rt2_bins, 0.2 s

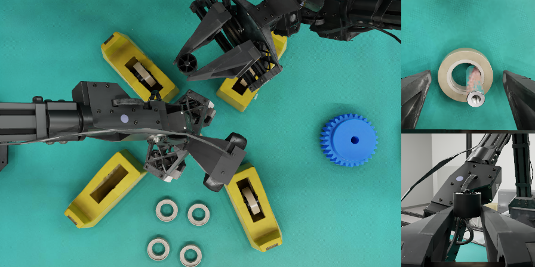R 100 27 236, -54 74 39, 81 59 0, 23. L 0 35 18, -13 -20 -97, -87 49 2, 65. Camera -1 13 722, 2 0 -100, 1 -100 0

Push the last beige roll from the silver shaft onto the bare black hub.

0 132 128 128 128 128 128 255 128 126 129 125 127 128 158
